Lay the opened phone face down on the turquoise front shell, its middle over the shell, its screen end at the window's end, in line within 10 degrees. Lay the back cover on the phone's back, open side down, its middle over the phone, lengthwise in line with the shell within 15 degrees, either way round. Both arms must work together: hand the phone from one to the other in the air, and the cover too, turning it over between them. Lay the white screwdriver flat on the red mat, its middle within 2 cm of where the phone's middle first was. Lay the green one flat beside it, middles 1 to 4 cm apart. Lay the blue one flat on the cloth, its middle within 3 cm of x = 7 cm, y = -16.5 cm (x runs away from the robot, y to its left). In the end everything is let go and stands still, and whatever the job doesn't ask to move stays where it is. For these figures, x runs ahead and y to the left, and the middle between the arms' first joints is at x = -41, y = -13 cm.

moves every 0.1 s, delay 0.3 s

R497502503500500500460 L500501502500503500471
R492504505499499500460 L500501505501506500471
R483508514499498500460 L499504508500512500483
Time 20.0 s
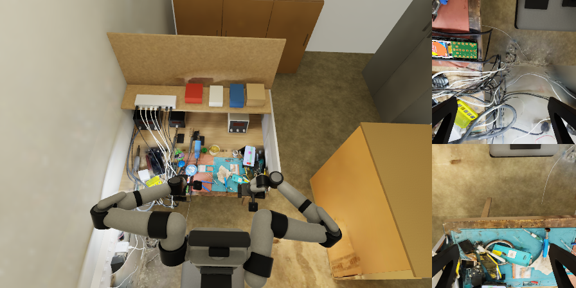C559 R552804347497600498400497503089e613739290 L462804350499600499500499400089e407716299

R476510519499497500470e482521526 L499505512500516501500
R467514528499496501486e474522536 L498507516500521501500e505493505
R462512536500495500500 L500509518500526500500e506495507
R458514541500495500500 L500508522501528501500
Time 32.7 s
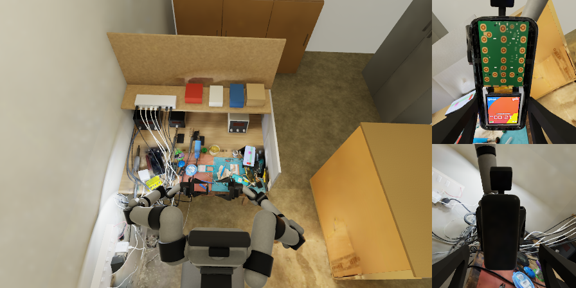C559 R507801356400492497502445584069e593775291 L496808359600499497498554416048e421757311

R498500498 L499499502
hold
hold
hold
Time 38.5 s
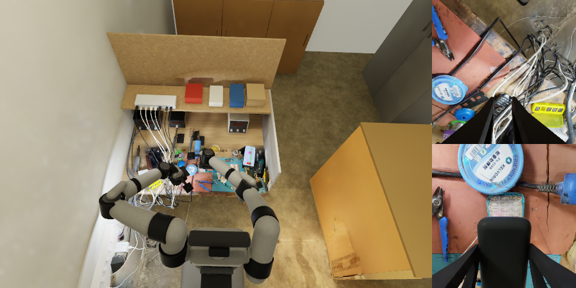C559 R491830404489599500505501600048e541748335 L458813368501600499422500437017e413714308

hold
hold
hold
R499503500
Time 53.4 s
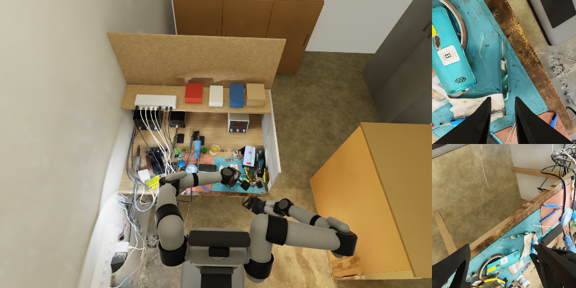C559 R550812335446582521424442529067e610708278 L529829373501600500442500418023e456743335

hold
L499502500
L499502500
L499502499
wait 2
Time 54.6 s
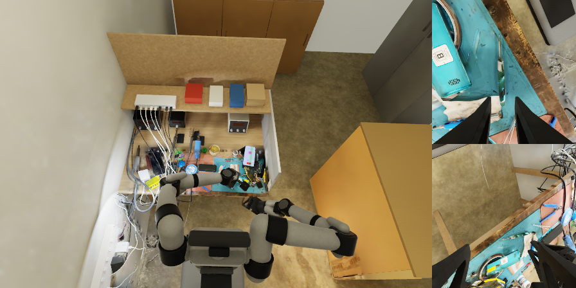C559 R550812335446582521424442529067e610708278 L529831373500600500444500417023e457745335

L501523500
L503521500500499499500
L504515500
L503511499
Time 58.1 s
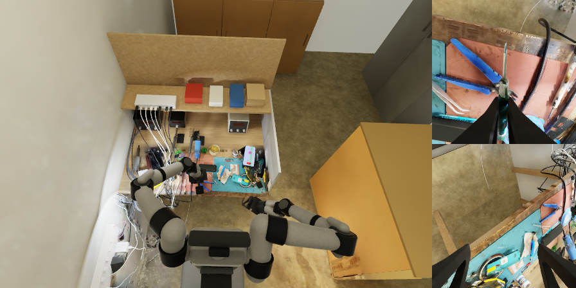C559 R550812335446582521424442529067e610708278 L477832377500600500400500492009e432729327

L488521498499503500493
L496520497
L503514499
L503510500
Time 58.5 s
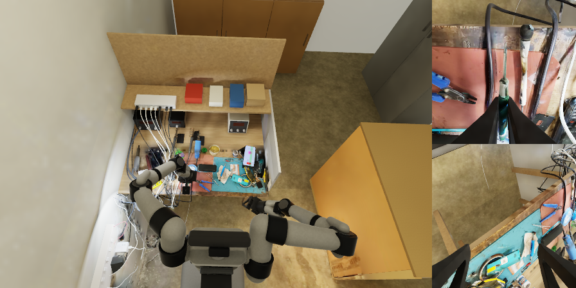C559 R550812335446582521424442529067e610708278 L466838378499600500400499503009e432731327

L501506501
L500504501
L500503500
hold
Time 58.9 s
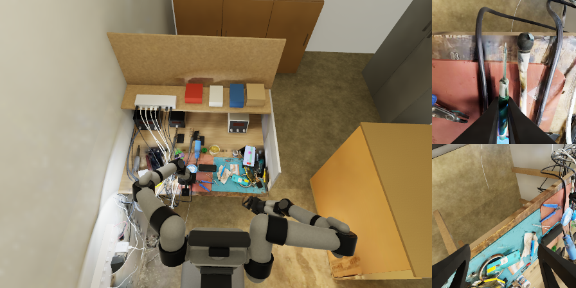C559 R550812335446582521424442529067e610708278 L466843378499600499400499503009e433734328

hold
hold
hold
L500500501500500499514
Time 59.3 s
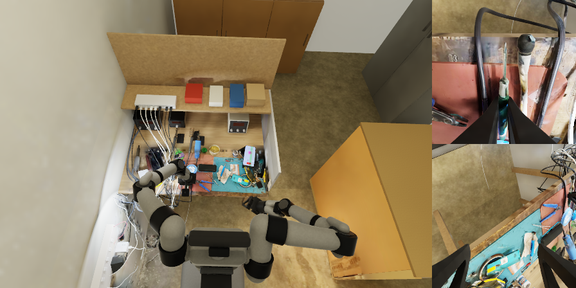C559 R550812335446582521424442529067e610708278 L466843377499600499400499503009e433735328

L500499501500500499510
L500499500500500500508
hold
L500495499
L499492499
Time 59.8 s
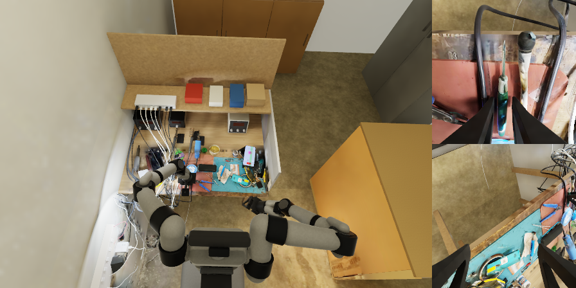C559 R550812335446582521424442529067e610708278 L466843378500600500400500503018e433734328

L502485499
L500479500500498501500
L509476500500494501500
L516476501501490502500
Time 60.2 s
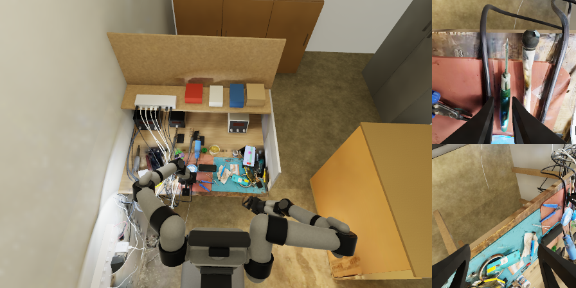C559 R550812335446582521424442529067e610708278 L468841378501600500400501503018e432733327

L531480503502484502540
L541484504501480502540
L549490504501476502532
L559494504501474502512
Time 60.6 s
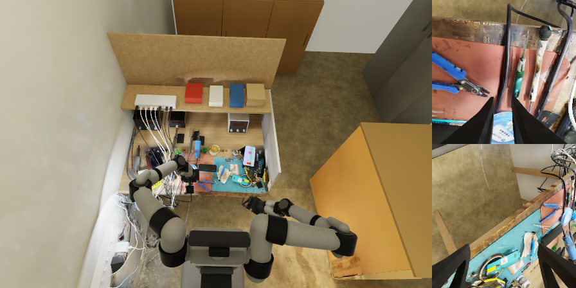C559 R550812335446582521424442529067e610708278 L475831379500600502401500489030e432729327

L565495502501473501500
L565496500501473501500
L565494502501473501500
L567493503501473501500
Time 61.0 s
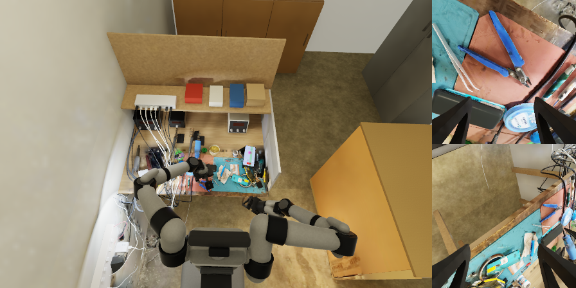C559 R550812335446582521424442529067e610708278 L495828382495600504412498453061e438731331

L568494502501473501500
L564495501501473501500
L558498501500476500500
L553501501501479500500
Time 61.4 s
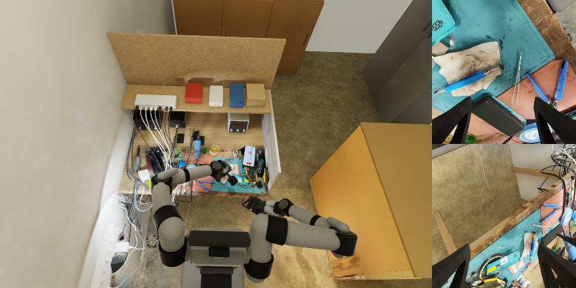C559 R550812335446582521424442529067e610708278 L519826385491599506437499422061e456738335

L538505500500484501500
L530507497499489500500
L517507498499494500500
L506508498500497500500
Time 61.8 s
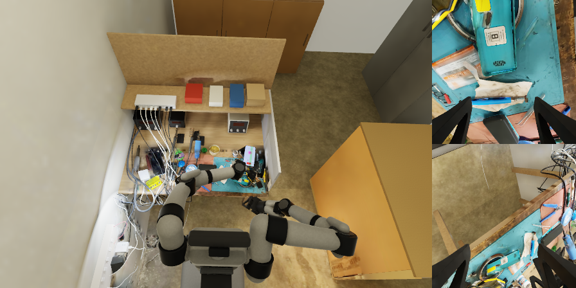C559 R550812335446582521424442529067e610708278 L538826386488599505463500407061e476744336

L501506499
L499503501
L498500502
hold
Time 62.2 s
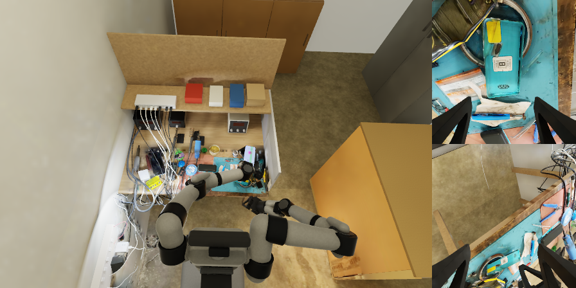C559 R550812335446582521424442529067e610708278 L543829385488599503468499405061e484746335

hold
hold
hold
hold
L499504500
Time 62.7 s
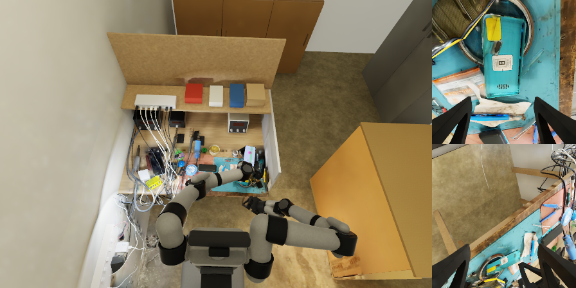C559 R550812335446582521424442529067e610708278 L542829385488599503469499405061e484746335

L499508500
L499517499
L498522499
L499524497499500500500
L501521497
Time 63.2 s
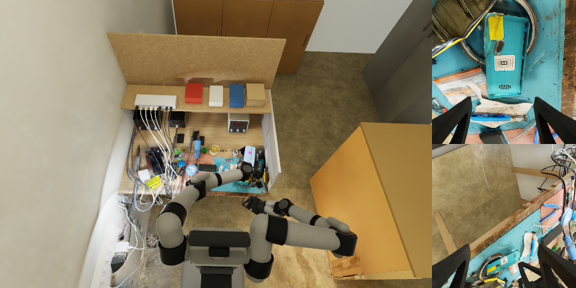C559 R550812335446582521424442529067e610708278 L542831386488599504470501405061e485747334

L502516497
L503512497
L502507499
L502505498
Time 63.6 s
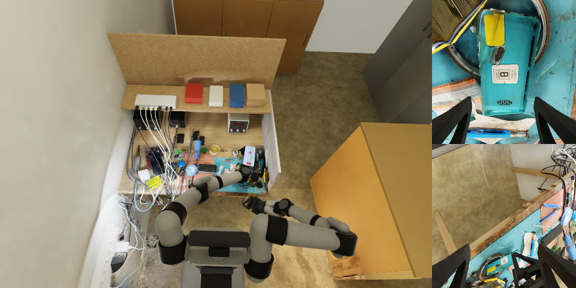C559 R550812335446582521424442529067e610708278 L541840386487599504471500404061e488750332

L502502499
L502502498
L501502499499501500473
L501502499499501500473
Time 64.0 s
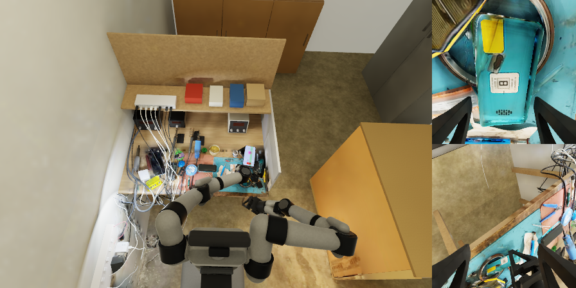C559 R550812335446582521424442529067e610708278 L541841386488599504471500404061e489751332

L501501498499501499484
L501501498499501499488
L501501499500500500488
L499502499500500500488
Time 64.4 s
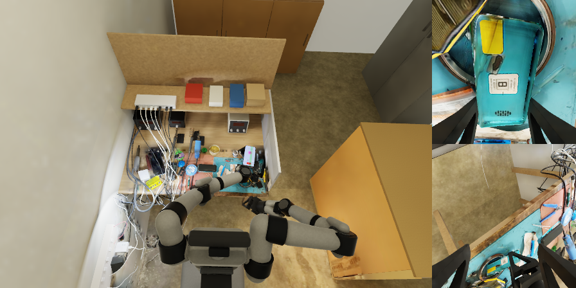C559 R550812335446582521424442529067e610708278 L541841386488599504471500404047e489751332

hold
hold
hold
L499500500
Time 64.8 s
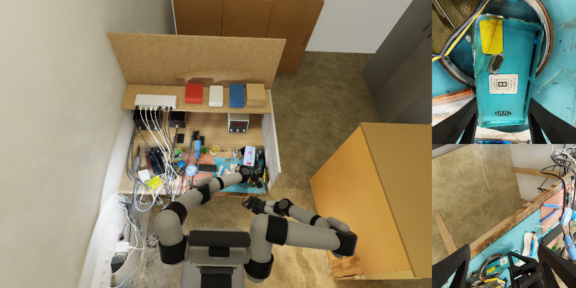C559 R550812335446582521424442529067e610708278 L541842386488599504470500405047e489751332

L498499500
L496499500
L493499500
L490497501
L489495501
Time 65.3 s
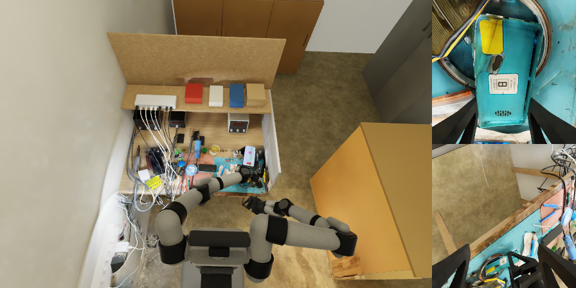C559 R550812335446582521424442529067e610708278 L541842385489599503470500405047e488751332

R497499501498501502500 L490488501
R494498503497501504500 L491483499500500499490
R486497505493501509500 L488479497500501494490
R478495509492501513500 L483478495501501491490
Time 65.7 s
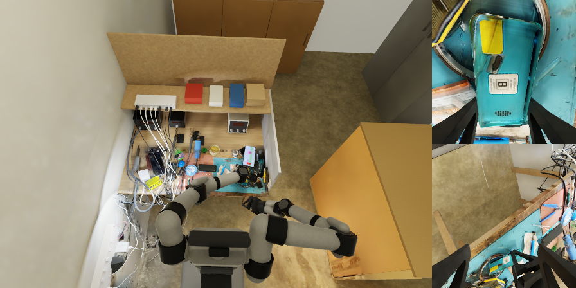C559 R550812335446582521424442530067e610709279 L538840386489599504470500405047e482751333

R468492511489502518500 L474482494502501485490
R465492511486503520500 L471483493503502480490
R461491514485503522500 L467486490503503476490
R460491514484502523500 L465490486503503474490
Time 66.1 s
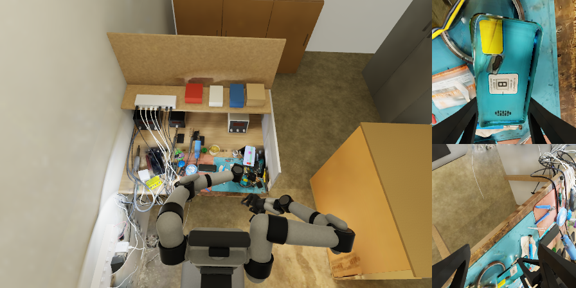C559 R545810337435575514435436540067e610713284 L536831382505600505467506406047e465751333

R459491514484502524500 L465492483502503473490
R459491514484503523500 L465492483502503473490
R459491513484503523500 L467491483502503473490
R460490513484502523500 L469491482502504473490
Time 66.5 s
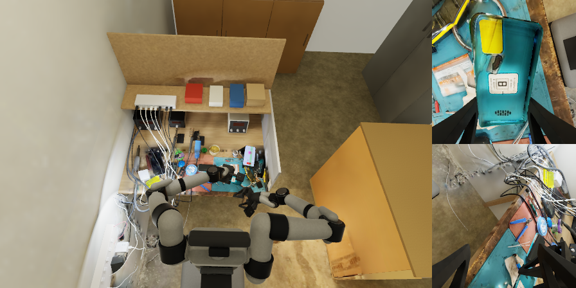C559 R532807344415553505459429557067e609725293 L526824378542590507467523409047e437753325

R461490513485502523500 L469491482503504473490
R462490512485502522500 L470490482503504473490
R467491510488502519500 L471490482502504473490
R472492509490501516500 L469492484502503474490
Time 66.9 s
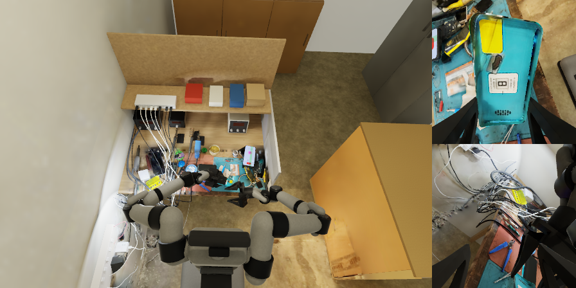C559 R518803350403525501484434574067e604739301 L515817371575565506473539412047e419755311

R481495508493502510500 L473489482502504473490
R488499509495502506500 L477486480502505472490
R496502509497503502500e497510499 L484485480503506475490
R501505509499503499500e500506498 L491487481503507479490
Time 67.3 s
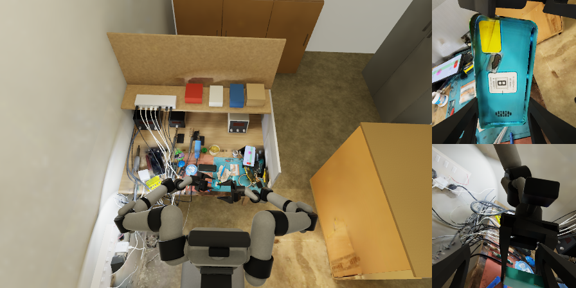C559 R507799352400502499499444583067e599750305 L502813367594533504487549414047e414758302

R502505507499503499500 L498488484503506484490
R503503503 L499493493502503490490
L497499498501501496490
R501499502
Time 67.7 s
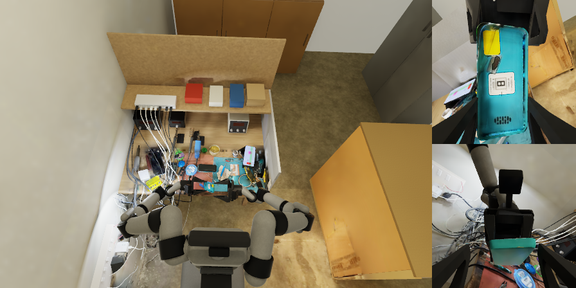C559 R506800354400500502501445584067e597753305 L497808360600503498497554416047e416764300

hold
hold
hold
hold
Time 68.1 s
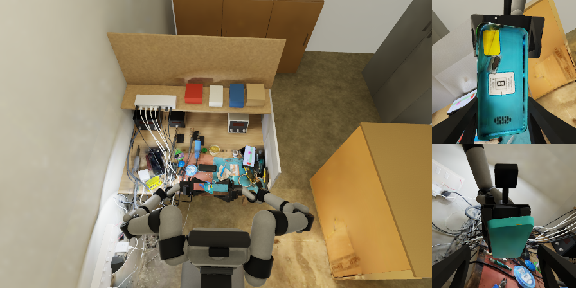C559 R506800354400500502502445584067e597753305 L496807360600500498499554416047e418766300

hold
hold
R498500501500498503494
R497500501500496506494
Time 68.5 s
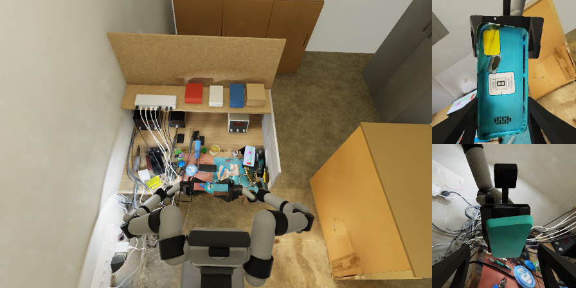C559 R506800354400499502502445584067e596754306 L496807360600500498498554416047e418766300

R491502502499491514500
R486501501499486520500
R482502502499486521500
R478498501500486521500
R478496499501489516500e464550482
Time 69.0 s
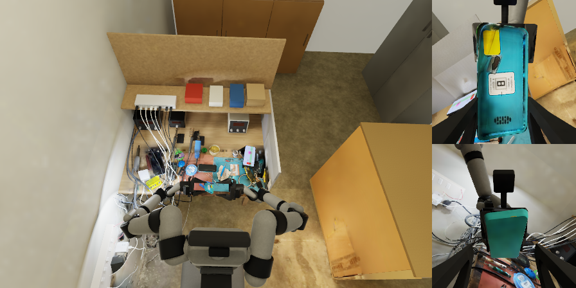C559 R508801357402484493503447585061e589761308 L496807360600500498498554416047e418766300

R482497498499492514500e473545476
R485501491498495509500
R486501490498497504500
R492496498
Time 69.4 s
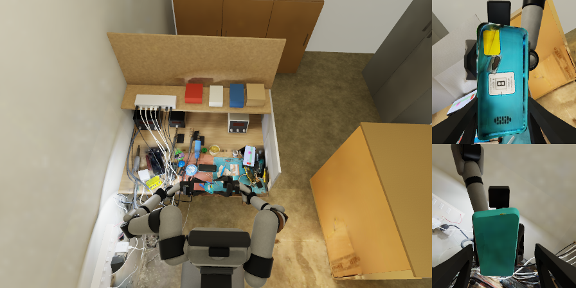C559 R503800359408466481503446584061e575774310 L496807360600500498498554416047e418766300

R495495500e500506494
R495496499501499500472e500508491
R496499498499499500472
R497501498499499500484
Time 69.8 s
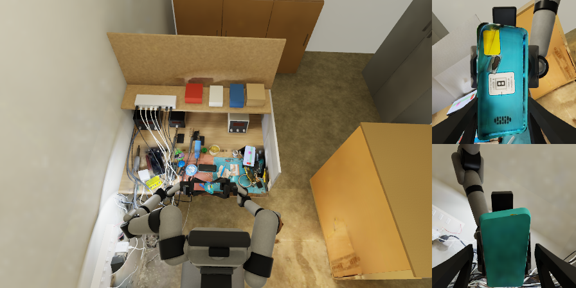C559 R500800356409463480503447585061e572780307 L496807360600500498498554416047e418766300

R497499498500499500491
R498499499500499500491
R499500499500499500491
R499500499500500500514
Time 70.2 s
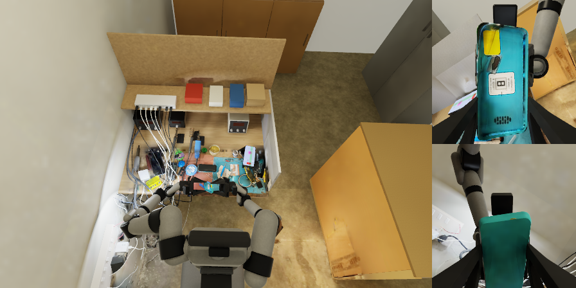C559 R500800357409463480503447585043e572781305 L495807360600499498499554416047e418766300

R499500500500500500511
R500499500500500500508
hold
hold
hold
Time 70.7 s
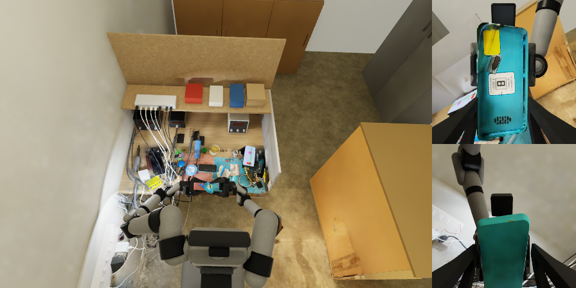C559 R499800356410463479503447585054e572781305 L495807360600500498498555416047e418766300

R498500500
R497499500
R496499500
R497499500
R497498500e499504495
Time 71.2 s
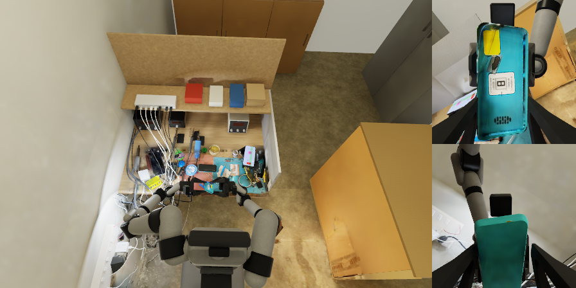C559 R499799356410462480503448585054e572781305 L495807360600500498498554416046e418766300

R497498500e499505494
R499498500500500501480
R499500499500500500480
R499499501500500500488
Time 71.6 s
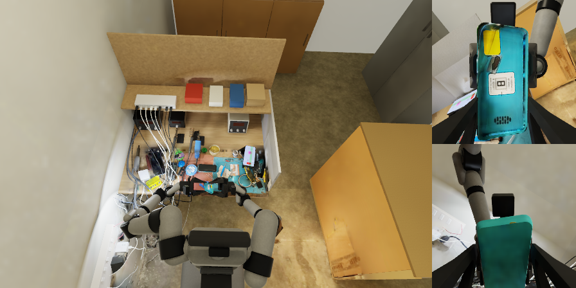C559 R498799356410463479502447585054e572782304 L495807360600500498498554416046e418766300

R499499501500500500488
R499499501500500500488
hold
L500500500500500500515
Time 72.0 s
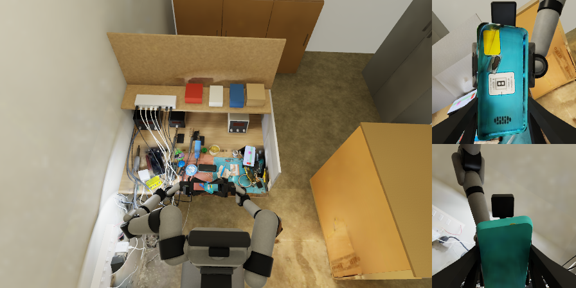C559 R498799356410463479502448585047e572782304 L495807360600500498498554416046e418766300

L499500500500500500515
L493500500500500500512
L488500500
L478501500501501503500
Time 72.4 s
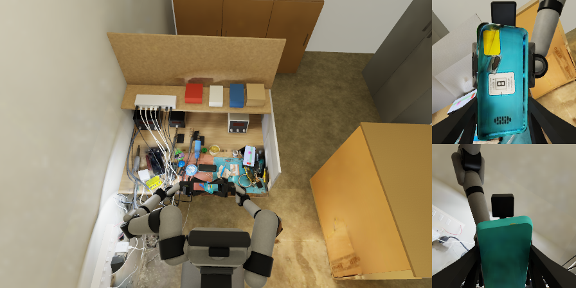C559 R498800356409463479502448585047e572782304 L495807360600500498498554416058e418766300

L470502500503503507500
R499501502500501498490 L468502503506505514500
R499502505499502495490e508497499 L471502505508507518500
R500505511498503488490e518490501 L476503505510510523500
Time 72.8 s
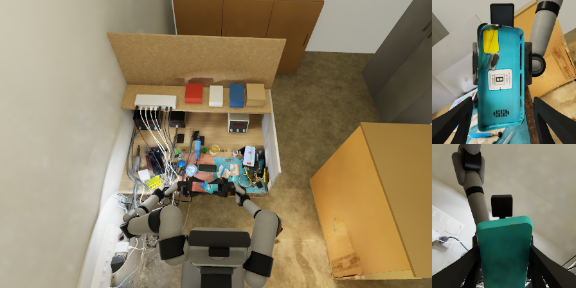C559 R498799356410463479502448585047e572782304 L489808360600502496495555417060e416764301

R502509513497505483490 L479502507512511526500
R505513519496507477490 L481501507513511527500
R503514521496507473490 L480501508512511526500
R502514523496507471490 L479502508512510526500
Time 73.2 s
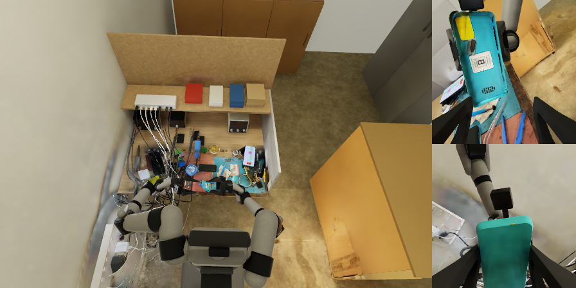C559 R495800360405473485500450587047e576779305 L481810360594531485469560427060e413755303

R504514525495508471490 L479502508512510527500
R504513525495508471490 L480501508512511527500
R503513524496508471490 L479501508512511527500
R503511525496508471490 L480501507512511526500
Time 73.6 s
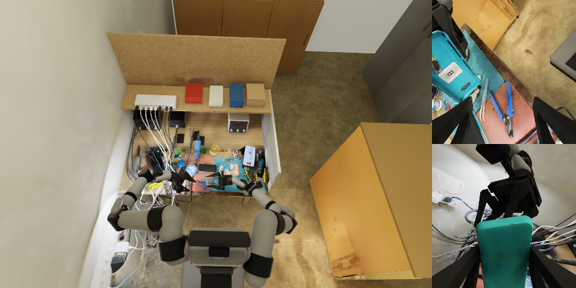C559 R493805369401509495492460591046e587767308 L474811362574564480438555444060e410746304

R503511525496508472490 L480502506512511526500e496487498
R503510525496508472490 L480503505511510527500e497490498
R500509525496508472490 L480503506511510527500
R492504523496506474490 L480502507511509524500
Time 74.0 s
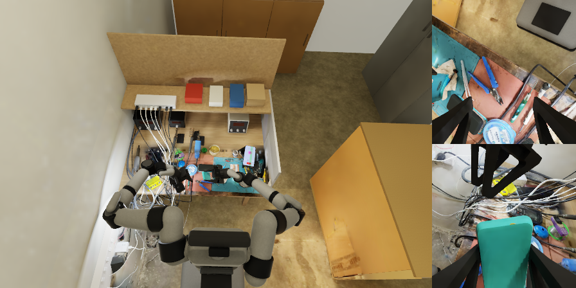C559 R493810379412547504489472595046e589755314 L467812365543589484413536465060e408739305

R490503523496506474490e467487527 L482500506510509522500
R493507523495506473490e460489527 L486501503506506516500
R492508522494506474490 L491500502504504511500
R491508521494506474490 L494499503503501506500
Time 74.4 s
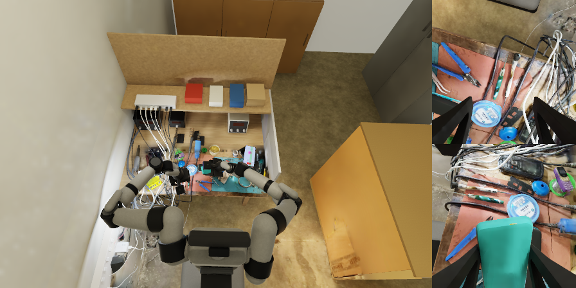C559 R494815389438578509492483598046e581746324 L461814368510599496402509482060e408737305

R489505522495507473490 L498499501
R488507518495506476490 L498499501
R487509514496504480490 L497500500
R490512509496503485490 L497500500
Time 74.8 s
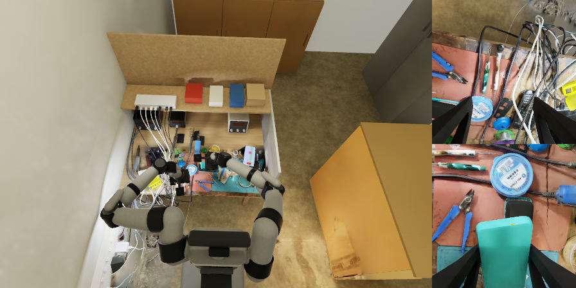C559 R494820399474596505500495600046e561742333 L459814368502600499401502485060e408736305

R492514505496502488490 L497500500
R491512500497501494490 L497500500
R490510496
R493507496
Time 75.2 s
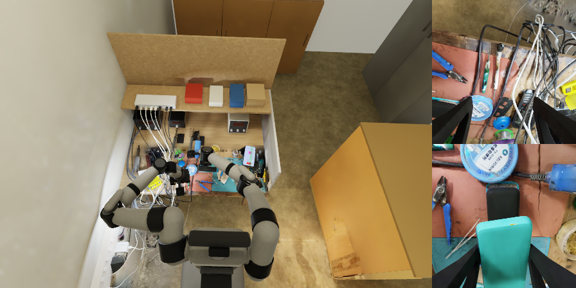C559 R494824406499600502505498600046e538738337 L459814368501600500401501485060e408736305

R500504497
R501502498
R502502499
R502502499
